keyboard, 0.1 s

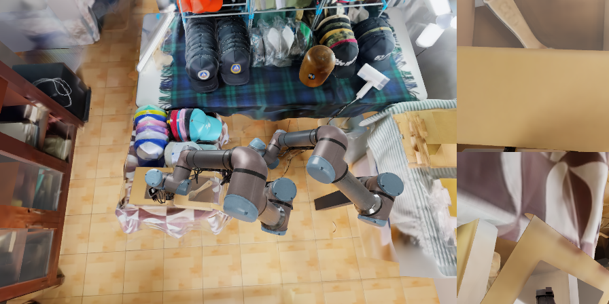R -37 1381 263, -64 48 -60, 69 0 -73, 0. L -304 1355 225, 7 100 -1, -5 0 -100, 43. Camera 1456, 0 95 31, 100 0 0

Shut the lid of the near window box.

R> a3 f1 s3 e1 L> x21
